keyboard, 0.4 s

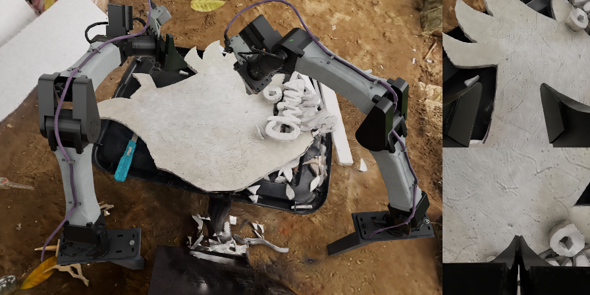R 98 745 550, -37 88 31, 66 1 75, 0. L -114 735 657, 83 40 38, 51 -31 -80, 74. Camera 868, 2 90 44, 100 -2 0

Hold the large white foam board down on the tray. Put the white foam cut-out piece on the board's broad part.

R> d1 f1 w1 L> f1 x1
